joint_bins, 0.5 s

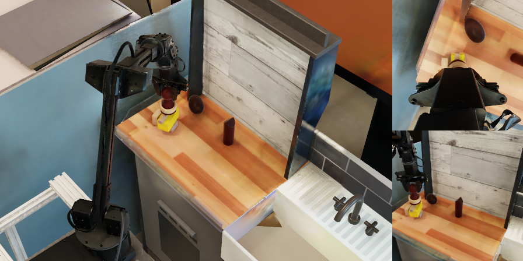R joints 36 33 -7 0 57 10, 336 243 114, 10 6 -99, 45 -89 -1, 30. Camera -250 -575 1088, 42 52 -74, 77 -63 0

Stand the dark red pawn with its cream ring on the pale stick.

129 129 130 129 124 128 231
